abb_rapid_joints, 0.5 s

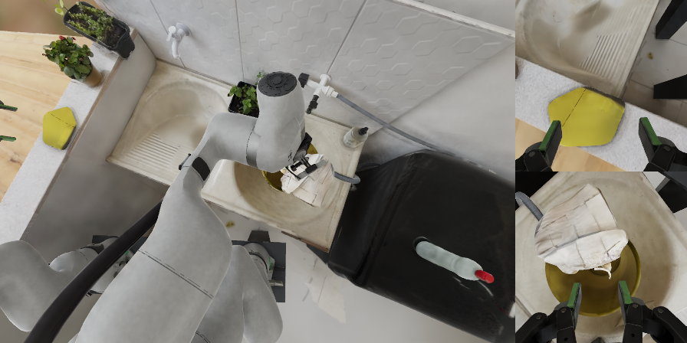R joints -59 -28 45 -139 4 112 126, 379 -429 276, -19 -22 -96, -58 81 -7, 48. L joints -43 -33 60 -126 0 108 100, 448 415 357, 11 -46 -88, -99 -11 -7, 89. Camera 232 -336 929, 16 3 -99, 4 -100 -2
T_ROB_R: MoveAbsJ [-58.9,-28.0,44.9,-139.1,4.2,112.0,126.4], vmax, fine, tool0;
T_ROB_R: g_MoveTo 47.6;
T_ROB_L: MoveAbsJ [-42.6,-32.7,59.9,-125.8,-0.5,108.4,99.7], vmax, fine, tool0;
T_ROB_L: g_MoveTo 88.7;

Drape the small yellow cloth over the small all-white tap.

T_ROB_R: MoveAbsJ [-55.9,-31.1,41.7,-138.6,6.1,108.9,120.4], vmax, fine, tool0;
T_ROB_R: g_MoveTo 49.9;
T_ROB_L: MoveAbsJ [-79.6,-24.6,94.5,-106.7,0.7,96.0,125.8], vmax, fine, tool0;
T_ROB_L: g_MoveTo 77.3;
